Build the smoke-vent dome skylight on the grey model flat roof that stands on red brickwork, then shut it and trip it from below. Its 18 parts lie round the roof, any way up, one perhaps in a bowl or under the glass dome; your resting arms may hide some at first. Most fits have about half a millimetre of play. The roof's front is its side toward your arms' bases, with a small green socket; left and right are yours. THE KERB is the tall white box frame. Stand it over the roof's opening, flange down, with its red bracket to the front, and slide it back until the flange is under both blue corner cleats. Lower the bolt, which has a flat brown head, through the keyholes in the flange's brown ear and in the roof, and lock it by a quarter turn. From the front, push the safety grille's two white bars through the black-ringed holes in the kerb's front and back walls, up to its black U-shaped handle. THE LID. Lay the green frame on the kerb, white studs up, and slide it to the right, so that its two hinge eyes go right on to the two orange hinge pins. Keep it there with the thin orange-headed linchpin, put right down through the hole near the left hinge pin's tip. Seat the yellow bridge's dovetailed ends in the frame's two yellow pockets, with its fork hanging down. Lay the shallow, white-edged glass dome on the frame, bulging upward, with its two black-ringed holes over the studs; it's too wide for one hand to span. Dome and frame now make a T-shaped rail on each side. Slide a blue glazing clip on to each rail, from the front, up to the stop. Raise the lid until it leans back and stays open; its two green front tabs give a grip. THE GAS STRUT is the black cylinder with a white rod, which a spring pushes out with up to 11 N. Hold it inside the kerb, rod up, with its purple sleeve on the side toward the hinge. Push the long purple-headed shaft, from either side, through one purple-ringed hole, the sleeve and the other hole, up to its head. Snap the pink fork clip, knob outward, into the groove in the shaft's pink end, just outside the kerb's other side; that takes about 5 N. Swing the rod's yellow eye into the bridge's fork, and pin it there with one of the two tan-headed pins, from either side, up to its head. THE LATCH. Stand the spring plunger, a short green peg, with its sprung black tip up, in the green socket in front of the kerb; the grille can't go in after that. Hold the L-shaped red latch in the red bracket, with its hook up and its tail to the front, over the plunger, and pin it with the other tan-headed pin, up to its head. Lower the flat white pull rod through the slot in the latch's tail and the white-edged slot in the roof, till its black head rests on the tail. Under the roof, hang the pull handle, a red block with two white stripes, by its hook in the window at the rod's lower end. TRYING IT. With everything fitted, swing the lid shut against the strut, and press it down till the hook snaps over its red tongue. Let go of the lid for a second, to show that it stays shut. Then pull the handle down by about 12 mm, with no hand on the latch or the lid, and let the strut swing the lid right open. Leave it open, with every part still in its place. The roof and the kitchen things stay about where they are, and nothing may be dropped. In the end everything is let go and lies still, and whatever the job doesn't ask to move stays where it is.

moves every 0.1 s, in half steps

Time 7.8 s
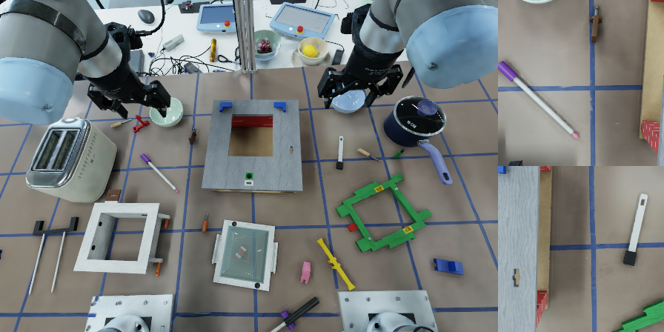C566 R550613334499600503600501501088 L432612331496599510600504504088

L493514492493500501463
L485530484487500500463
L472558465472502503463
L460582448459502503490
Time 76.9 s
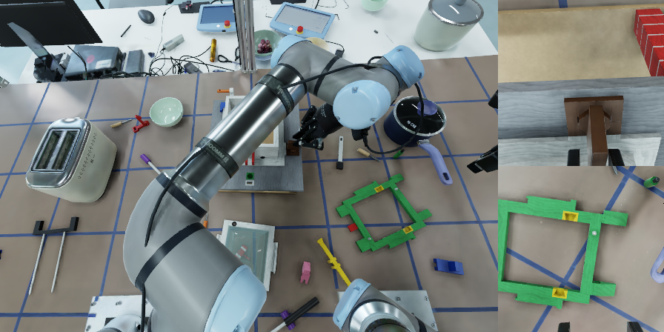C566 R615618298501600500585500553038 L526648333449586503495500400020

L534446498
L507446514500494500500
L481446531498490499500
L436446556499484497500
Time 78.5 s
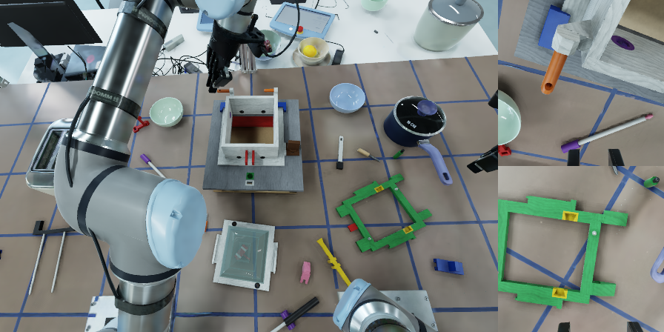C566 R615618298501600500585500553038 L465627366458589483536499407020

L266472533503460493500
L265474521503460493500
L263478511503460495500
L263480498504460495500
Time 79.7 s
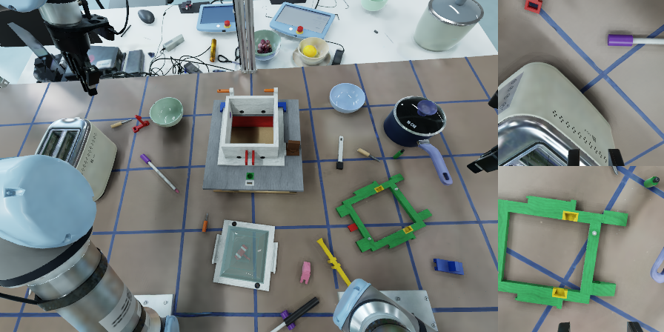C566 R615618298501600500585500553038 L377622360478593470579499439021

L287502399506456496500
L293504386506456496500
L297508377506456496500
L305512365508454497500
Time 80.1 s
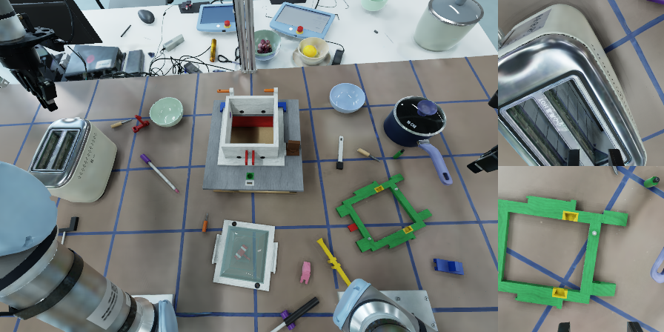C566 R615618298501600500585500553038 L352622347486594469589499455021

L312514355508454497500
L323518345508454497500
L331522337508454497500
L342528327507452499500
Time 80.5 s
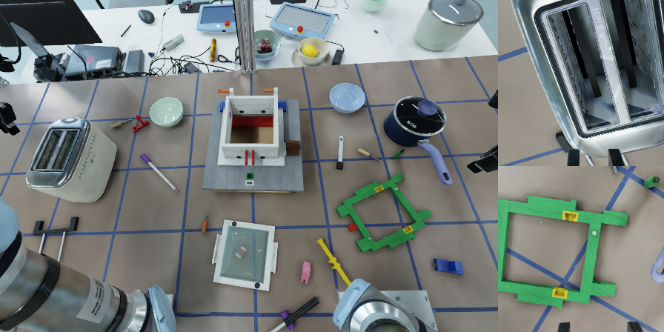C566 R615618298501600500585500553038 L330625329493595470596499473021

L350532320509452500500
L363544315509452500500
L374554311509454500500
L398576327507458499500
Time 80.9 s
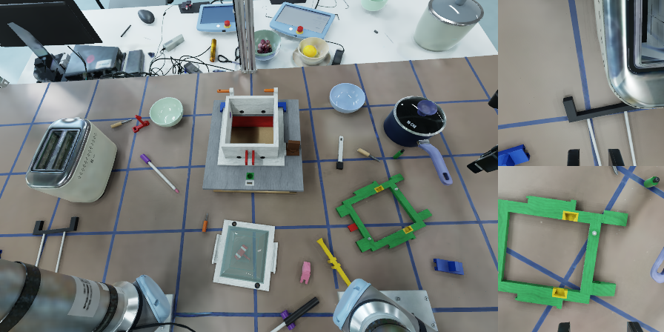C566 R615618298501600500585500553038 L314629311498596472599499490021

L418596340506464501500
L445610371504474500500
L465618395504480502500
L482614425502488501500
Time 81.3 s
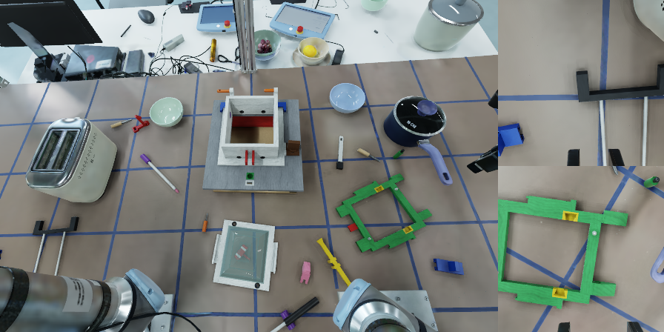C566 R615618298501600500585500553038 L304643291502597475600499505021

L492606446502494501500
L497588463
L501570474
L500546485
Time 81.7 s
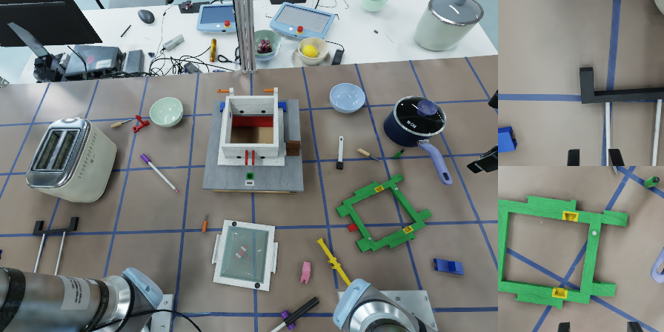C566 R615618298501600500585500553038 L304654286502597475600499507021

L500528491
L500516496
L499508497
L501506498
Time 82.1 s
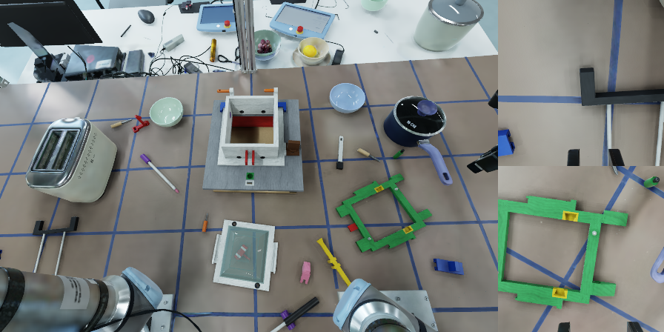C566 R615618298501600500585500553038 L304656285502597476600500507021

hold
hold
hold
hold
hold
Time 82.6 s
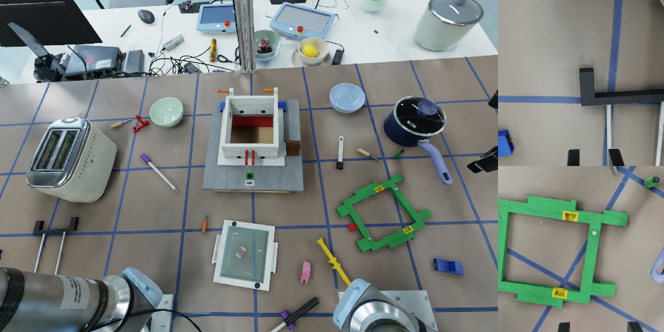C566 R615618298501600500585500553038 L304657285502597475600499507021

L493484501500498500516
L484472501500498500516
L462490502500498500516
L441514503500498500515
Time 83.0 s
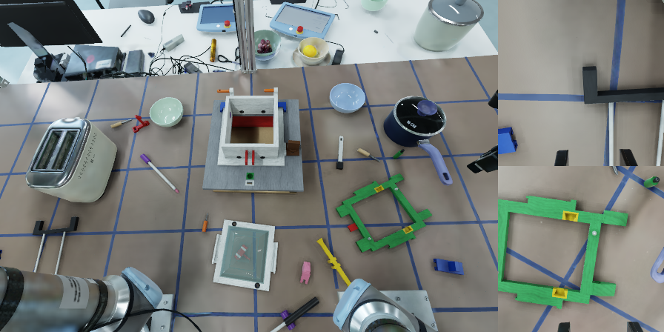C566 R615618298501600500585500553038 L302655285503597475600499507036

L438560504
L441598503499498502500
L465626504
L490646502
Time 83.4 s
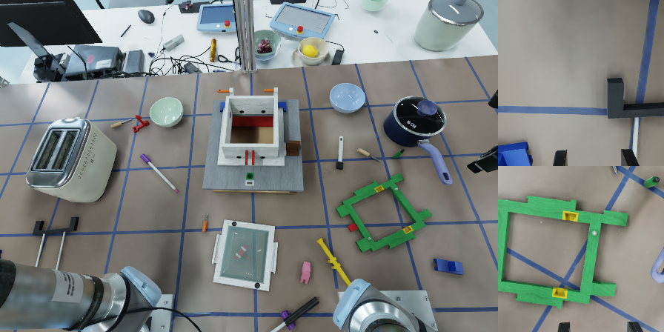C566 R615618298501600500585500553038 L296663286502597475600499508037

L521644499
L543638498
L554620498
L556606498
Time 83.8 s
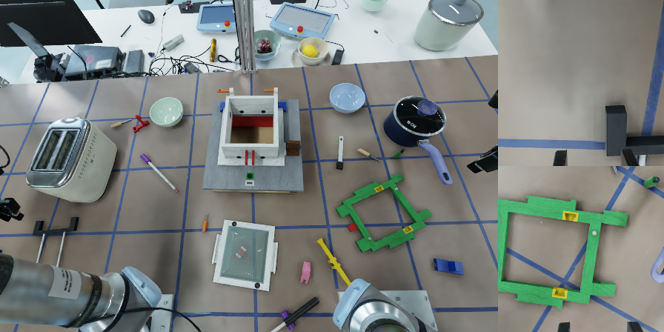C566 R615618298501600500585500553038 L299682285502597475600500508037

L545594494
L531586490
L518572489
L512560488
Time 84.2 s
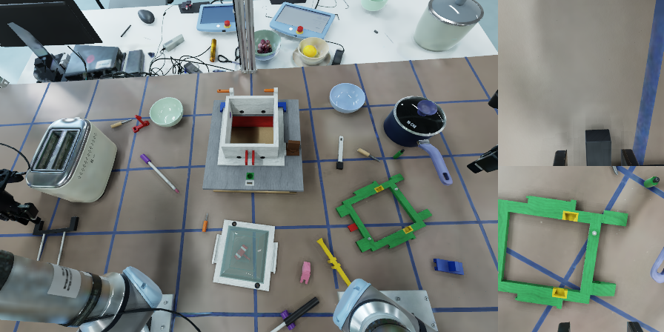C566 R615618298501600500585500553038 L303692284502597475600500508037

L506542492
L503526493
L502514496
L501506498
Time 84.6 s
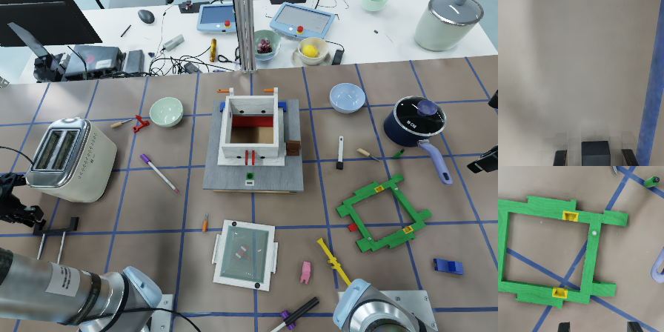C566 R615618298501600500585500553038 L304696284502597475600500508037

hold
hold
hold
L500500500500498500464
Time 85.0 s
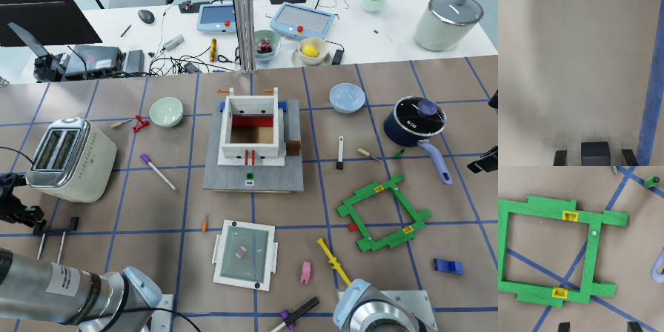C566 R615618298501600500585500553038 L304696283502597475600500508037

L500498500500498500464
L500500500500498500464
hold
L500500500500500500480
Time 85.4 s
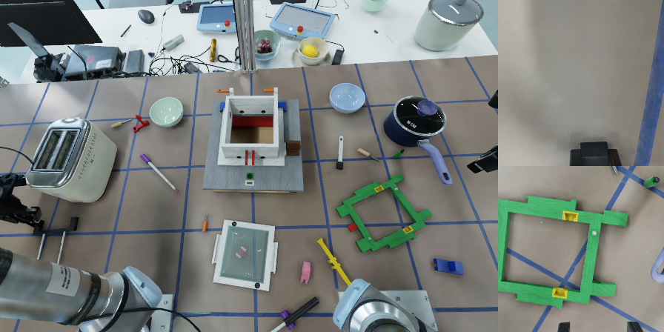C566 R615618298501600500585500553038 L304696283502597475600500509018

L499498502500500500483
L499498502500500500483
L499498502500500500483
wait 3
R489506504501490503500 L500484500
R478512505504480506500 L500466500
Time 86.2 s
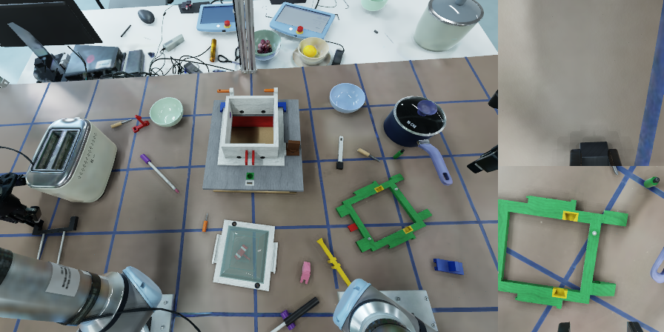C566 R615618298500600500584500554038 L304696283502597475600500509018

R456524508507460514500 L500440500
R437534513510444520500 L498416499
R413542517516420527500 L482398501
R394548519522402532500 L467388500
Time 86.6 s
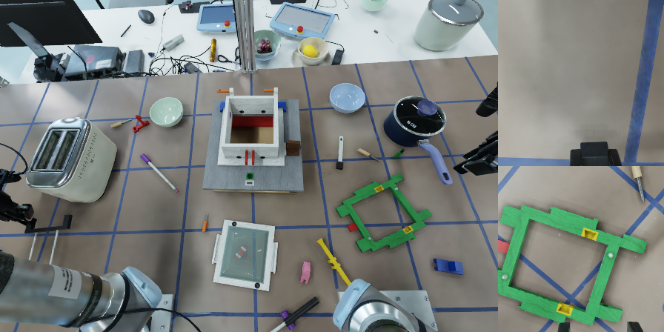C566 R608622299492600503571503571038 L303687284503597475600500509018

R378550520530388536500 L448366502500502500490
R366550522538380537500 L434346505500504500490
R360546521547376537500 L447322519500512500490
R356542519553376538500 L464302534500518500490
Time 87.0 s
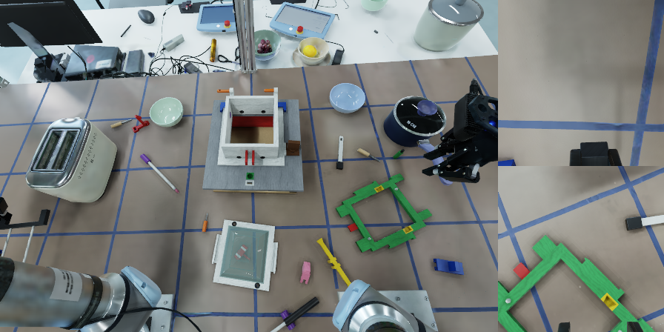C566 R593628302474596509529499596038 L297670285502597475600499507018

R357534517561378535500 L506300558503530499490
R357528517566380533500 L544302576503538499490
R361522515574384530500 L582314593503548499490
R362516513581386529500 L607326603503554499490
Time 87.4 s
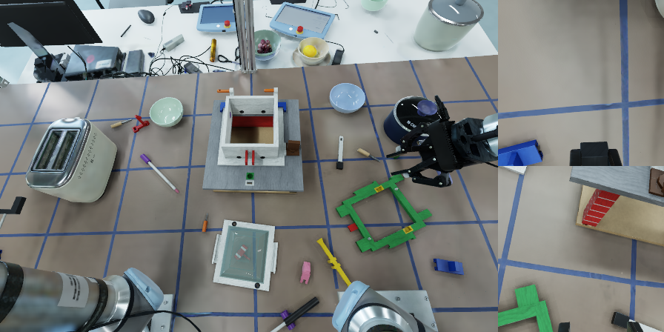C566 R576632304454588515481474595038 L300647293499597476600499493018

R366510513588392528500 L628340608503560499490
R369504512594396526500 L641350610503562499490
R376498511600402522500 L653360607503566499490
R379492510603408521500 L663366605503568499490
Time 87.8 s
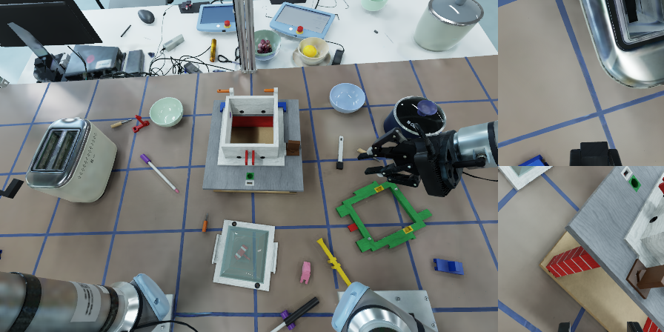C566 R560632306437574522450439562038 L316629307494597477595498468018

R390488508604418518500 L672374600503570499490
R399484508602426514500 L679380594503572499490
R413484506596438512500 L687388587503572499490
R425484505588448510500 L693392579503574499490
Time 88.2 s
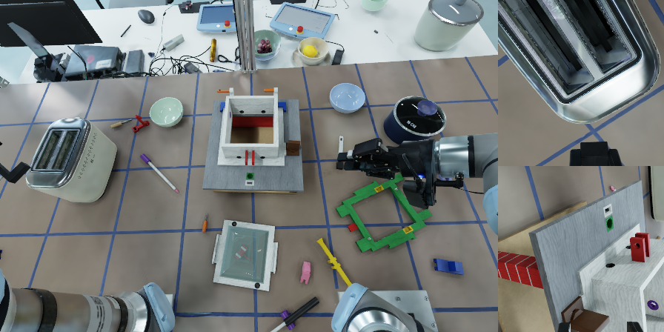C566 R548631307424559527442419513038 L337615319489598481581498442018

R439484503578460508500 L699400570503576499490
R448486502567468507500 L705404562503576499490
R460488501553476505500 L712412552503578499490
R469490501543482502500 L716416543503578499490
